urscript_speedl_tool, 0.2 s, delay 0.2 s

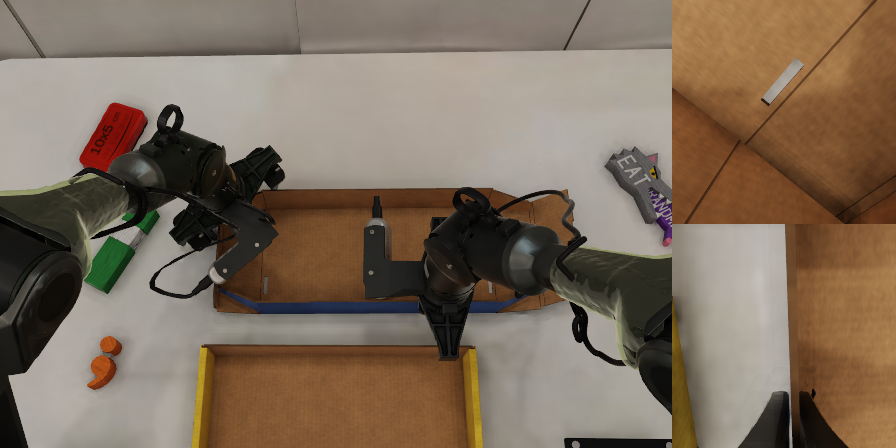R 103 812 245, -2 100 3, 0 -3 100, 3. L -146 828 382, 10 97 22, -76 22 -61, 96. Camera 857, -2 92 40, 100 2 0

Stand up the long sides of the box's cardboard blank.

speedl(in_tool([0.000, 0.000, 0.000, 0.00, 0.00, 0.00]), a=5) # right
rq_move(255) # right
speedl(in_tool([-0.001, -0.004, 0.000, 0.00, 0.00, 0.00]), a=5) # left
rq_move(9) # left
